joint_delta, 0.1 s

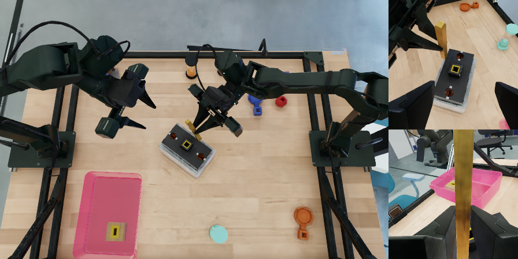R joints -19 97 64 3 -60 -19, 8 -11 214, -66 70 -27, 75 63 -18, 12. L joints 17 77 85 -58 27 28, 15 113 300, -27 -66 -70, -93 38 0, 55. Camera -226 -8 932, 31 0 -95, 0 -100 -1

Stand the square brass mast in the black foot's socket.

R512573549602409455488 L500500500500500500501
